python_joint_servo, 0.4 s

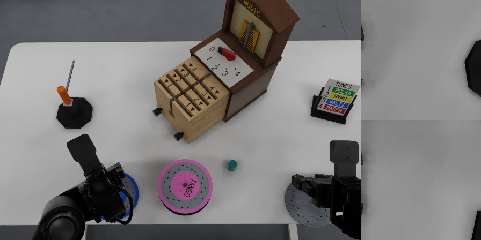R joints 16 -58 4 -119 -84 44 -40, 383 -336 11, 51 0 -86, 0 -100 0, 44. L joints 4 18 -15 -119 77 39 84, 391 210 10, 43 26 -86, 51 -86 0, 45. Camera 139 -4 858, 44 1 -90, 0 -100 -1
right.servo_j([0.271, -1.017, 0.064, -2.080, -1.466, 0.775, -0.697])
right.gripper.move(0.044)
left.servo_j([0.062, 0.318, -0.270, -2.071, 1.341, 0.675, 1.472])
left.gripper.move(0.045)

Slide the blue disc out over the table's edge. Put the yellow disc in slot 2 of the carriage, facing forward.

right.servo_j([0.383, -1.055, -0.017, -2.159, -1.517, 0.763, -0.725])
left.servo_j([0.150, 0.304, -0.316, -2.148, 1.290, 0.639, 1.491])
left.gripper.move(0.044)
